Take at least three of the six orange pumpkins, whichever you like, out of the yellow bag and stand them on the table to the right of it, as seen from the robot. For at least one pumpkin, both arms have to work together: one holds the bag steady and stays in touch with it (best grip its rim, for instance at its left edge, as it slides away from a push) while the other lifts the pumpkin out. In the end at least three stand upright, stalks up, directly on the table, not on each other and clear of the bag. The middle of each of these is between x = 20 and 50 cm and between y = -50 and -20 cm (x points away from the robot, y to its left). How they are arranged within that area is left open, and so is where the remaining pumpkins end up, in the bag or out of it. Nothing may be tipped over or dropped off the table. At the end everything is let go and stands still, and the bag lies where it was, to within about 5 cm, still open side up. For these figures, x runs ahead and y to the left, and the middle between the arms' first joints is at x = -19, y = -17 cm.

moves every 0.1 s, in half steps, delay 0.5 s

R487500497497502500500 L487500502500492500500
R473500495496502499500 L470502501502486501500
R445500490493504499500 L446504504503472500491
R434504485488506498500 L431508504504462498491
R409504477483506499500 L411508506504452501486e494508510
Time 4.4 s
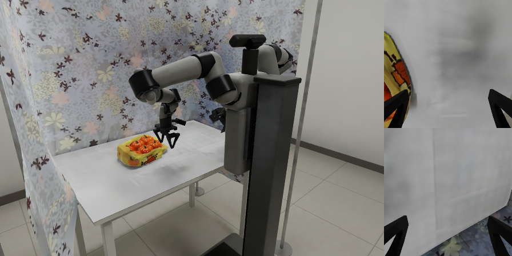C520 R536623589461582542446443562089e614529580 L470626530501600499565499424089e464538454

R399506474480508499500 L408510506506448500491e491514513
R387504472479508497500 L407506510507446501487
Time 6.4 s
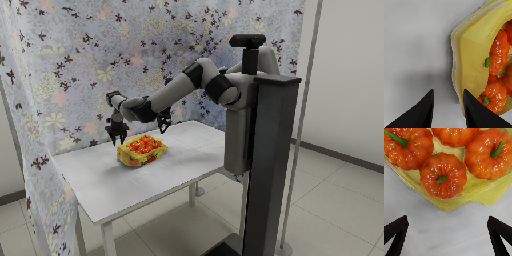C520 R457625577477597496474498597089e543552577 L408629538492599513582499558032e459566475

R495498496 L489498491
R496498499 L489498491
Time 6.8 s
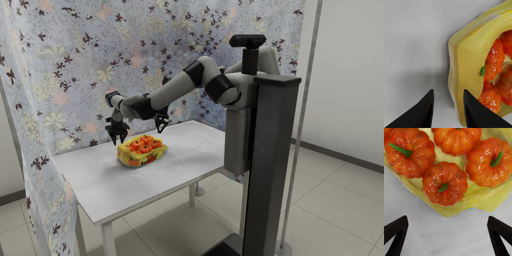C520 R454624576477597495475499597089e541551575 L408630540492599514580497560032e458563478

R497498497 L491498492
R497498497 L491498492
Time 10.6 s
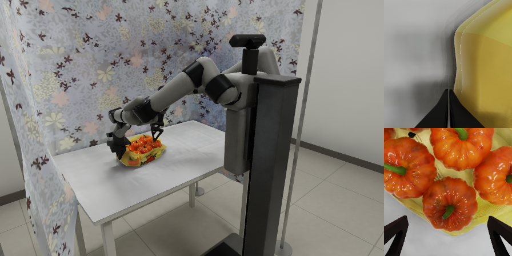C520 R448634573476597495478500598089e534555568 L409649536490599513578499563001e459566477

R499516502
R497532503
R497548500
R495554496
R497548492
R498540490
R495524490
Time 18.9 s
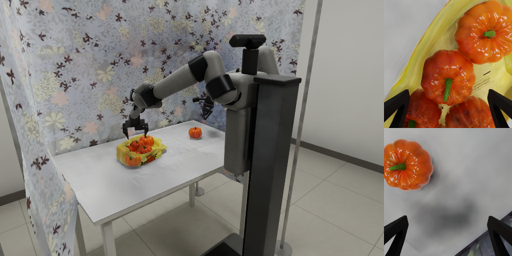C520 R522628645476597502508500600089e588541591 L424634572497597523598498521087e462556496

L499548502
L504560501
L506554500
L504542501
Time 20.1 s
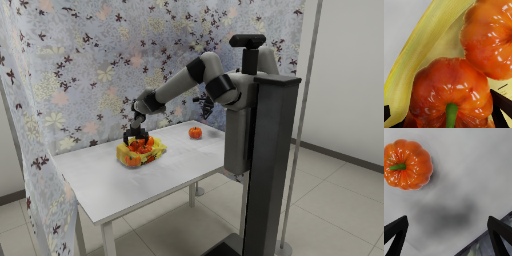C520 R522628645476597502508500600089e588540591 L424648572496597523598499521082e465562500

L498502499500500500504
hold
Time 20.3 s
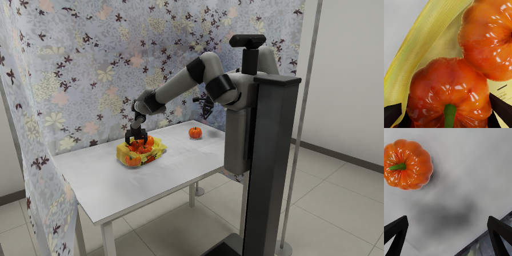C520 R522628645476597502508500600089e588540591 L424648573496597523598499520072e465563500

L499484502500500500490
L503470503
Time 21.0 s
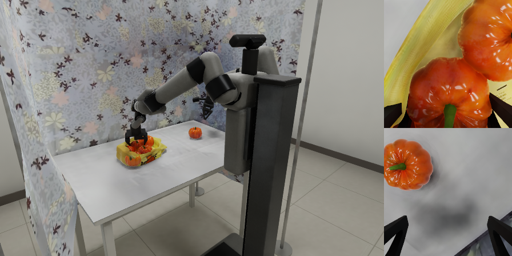C520 R522628645476597502508500600089e588540591 L424648573496597523598499521072e465563500

L600480580503510500490
L610500583503512497490
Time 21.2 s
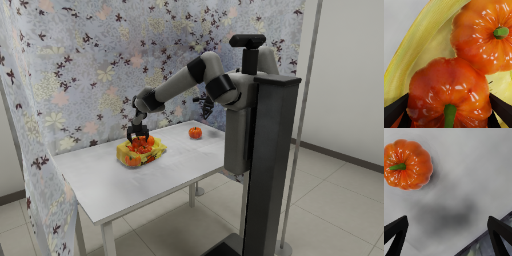C520 R522628645476597502508500600089e588540591 L427641574498597524598497520072e464560499

L611512579500510497490
L607510578500508497490
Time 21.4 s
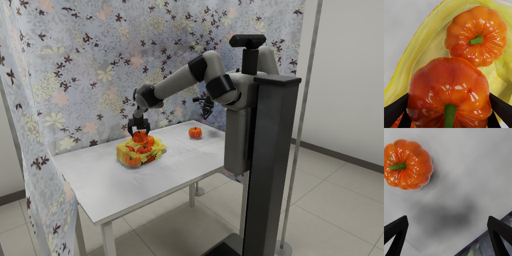C520 R522628645476597502508500600089e588540591 L429633576496597522598499520072e463557499

L607508581500508497490e553502574
L609508582500510497490e561492576
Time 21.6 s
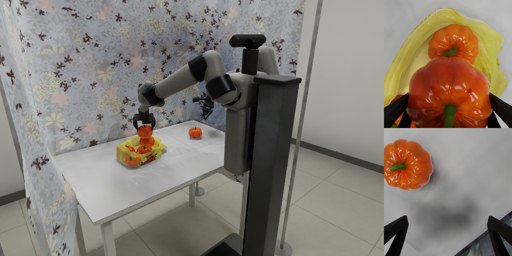C520 R522628645476597502508500600089e588540591 L437628583495597523598500518072e465557502

L609506582501510498490
L592522574503510500490
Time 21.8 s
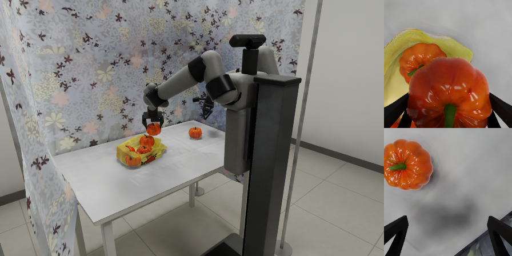C520 R522628645476597502508500600089e588540591 L448628591497597524599500514072e468560508

L577546561503508500490
L545558533
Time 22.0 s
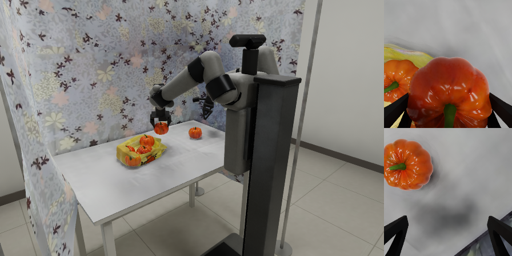C520 R522628645476597502508500600089e588540591 L455629597497597524599500512072e471561513

L525560514
L510550503
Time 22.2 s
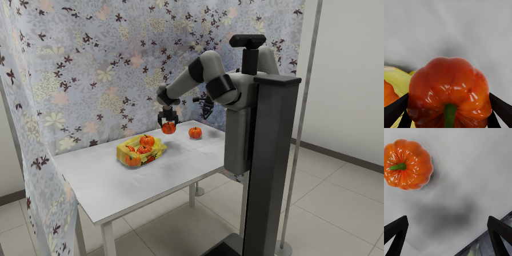C520 R522628645476597502508500600089e588540591 L465632604500597522599498510072e477561520

L507540501
L507524504
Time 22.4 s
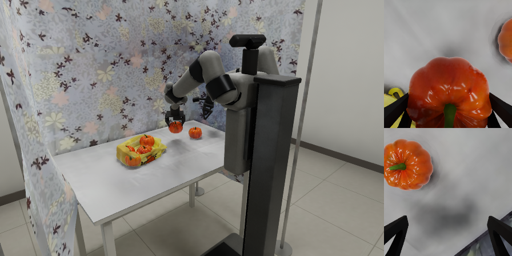C520 R522628645476597502508500600089e588540591 L476635613500597524600499505072e486560529

L510512506
L507504504500500500518
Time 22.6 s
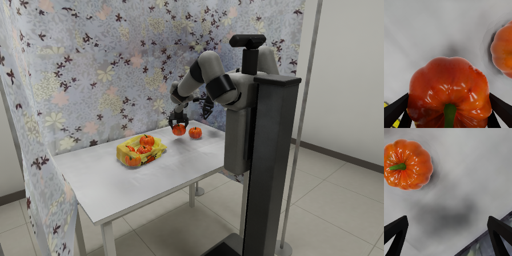C520 R522628645476597502508500600089e588540591 L480640616500597524600499504072e491561533

L504502501500500500518
L502502501500500500513
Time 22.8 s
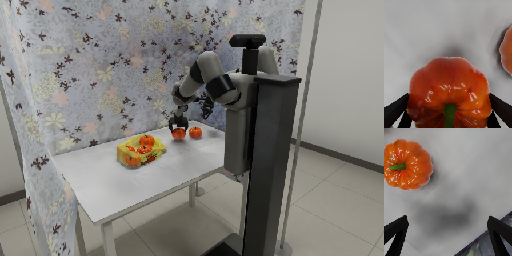C520 R522628645476597502508500600089e588540591 L479646615499597524600500505072e494561534

hold
hold
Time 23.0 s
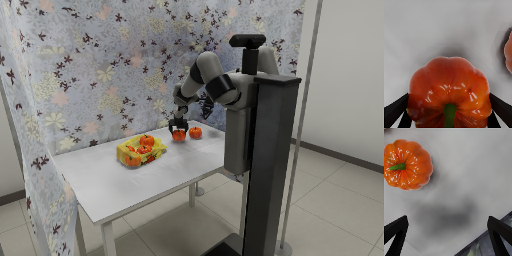C520 R522628645476597502508500600089e588540591 L480648616499597524600500504072e495561535

L504500501
hold
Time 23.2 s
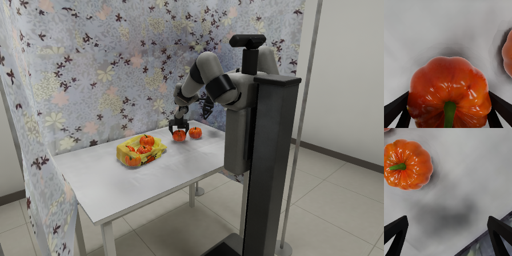C520 R522628645476597502508500600089e588540591 L480648616499597524600499504081e496561535

hold
L501484498
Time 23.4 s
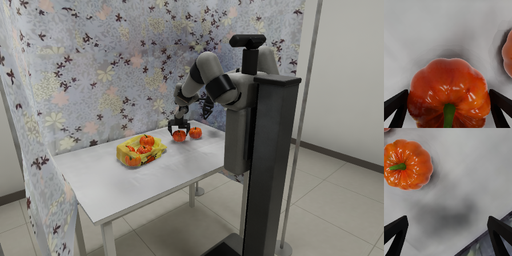C520 R522628645476597502508500600089e588540591 L480648616499597524600500504088e496561535

L501466498
L484432494
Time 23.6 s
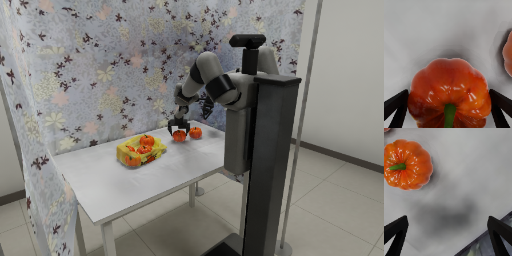C520 R522628645476597502508500600089e588540591 L480648616499597524600500504088e496561535

L466408487
L422432465502494504500
L383466443505492504500
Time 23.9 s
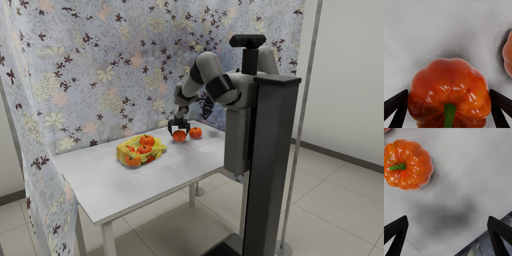C520 R522628645476597502508500600089e588540591 L481648616500597524600499504088e496561535

L356502419500488503500
L353514417500488503500
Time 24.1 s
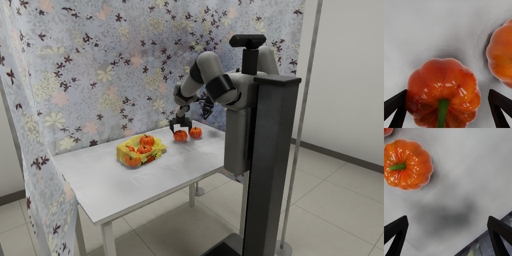C520 R522628645476597502508500600089e588540591 L483644617502597524600497504088e494561534

L374508432503492503500
L385500441503494505500
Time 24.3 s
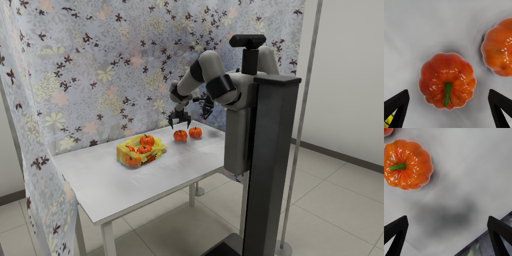C520 R522628645476597502508500600089e588540591 L481634616502597526600497503088e488559530

L407500452502496504500
L424502459503496503500
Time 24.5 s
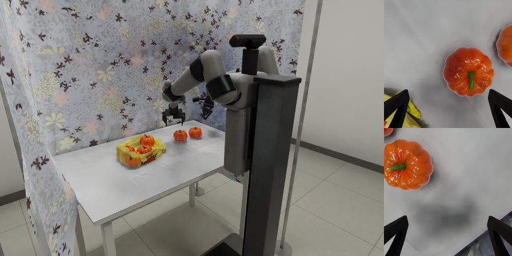C520 R522628645476597502508500600089e588540591 L469631611501596528600498506088e481558524

L442502469
L451502471
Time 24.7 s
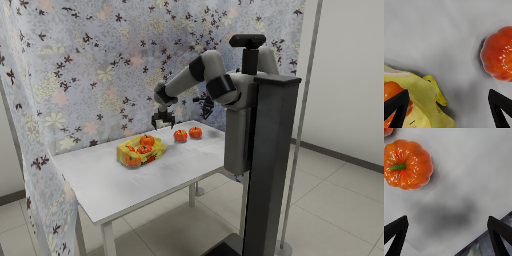C520 R522628645476597502508500600089e588540591 L456634602500596528599497510088e475558518

L470500483
L479498490
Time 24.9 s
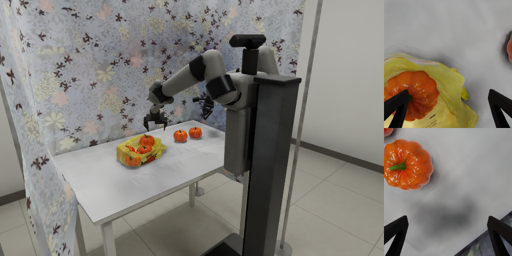C520 R522628645476597502508500600089e588540591 L446634598499596529599498512088e471557513

L487498494
L490500494
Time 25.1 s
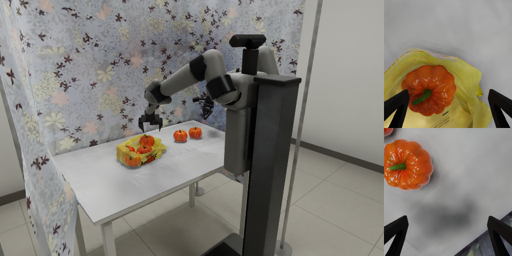C520 R522628645476597502508500600089e588540591 L440634595498595531599497513088e470556511

L494500495
L494500495
